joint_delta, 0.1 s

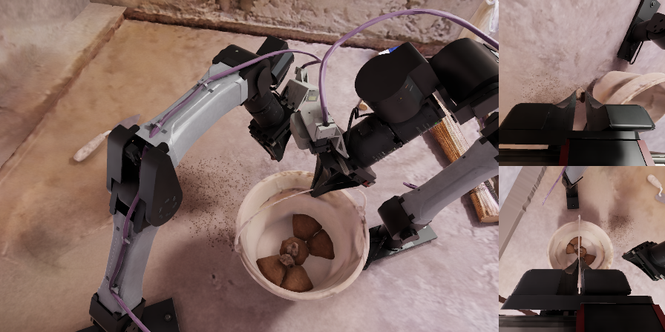R joints 85 60 86 -68 1 -1, 23 -72 321, 7 74 -67, 100 -8 2, 2. L joints -56 123 125 -71 20 11, 214 -97 179, -10 -46 -88, -93 -28 25, 18. Camera -210 120 771, 56 -20 -81, -34 -94 0

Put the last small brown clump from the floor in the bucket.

R500500500500500500498 L491421506477592423482
